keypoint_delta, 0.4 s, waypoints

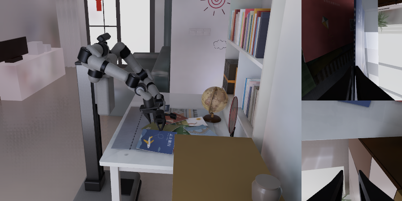R 9 593 1299, 17 99 -2, 98 -17 -10, 21. L 65 767 1554, 2 60 -80, -18 -79 -59, 5. Camera 845, 0 34 94, 100 0 0

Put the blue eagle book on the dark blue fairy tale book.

R500500500495501501504499500 L519419550465495501467488492
